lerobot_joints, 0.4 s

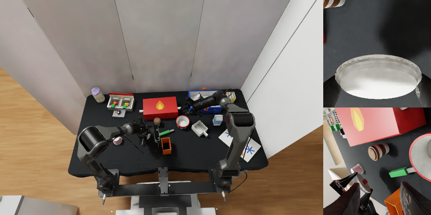R joints -1 108 -68 59 66 -16, 356 -136 159, 4 79 -61, -26 -58 -77, 43. L joints -48 98 -48 25 38 16, 249 119 84, 30 6 -95, -95 -13 -30, 84. Camera -199 -4 1042, 55 1 -83, -3 -100 -3
{"right_j1.pos": -0.5, "right_j2.pos": 108.2, "right_j3.pos": -67.9, "right_j4.pos": 58.7, "right_j5.pos": 65.7, "right_j6.pos": -15.7, "right_grip.pos": 43, "left_j1.pos": -48.1, "left_j2.pos": 97.7, "left_j3.pos": -48.1, "left_j4.pos": 25.4, "left_j5.pos": 38.0, "left_j6.pos": 15.6, "left_grip.pos": 85}

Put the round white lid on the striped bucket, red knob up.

{"right_j1.pos": -0.3, "right_j2.pos": 113.5, "right_j3.pos": -69.5, "right_j4.pos": 66.7, "right_j5.pos": 71.3, "right_j6.pos": -16.6, "right_grip.pos": 42, "left_j1.pos": -44.9, "left_j2.pos": 95.1, "left_j3.pos": -43.8, "left_j4.pos": 29.0, "left_j5.pos": 16.3, "left_j6.pos": 6.1, "left_grip.pos": 44}
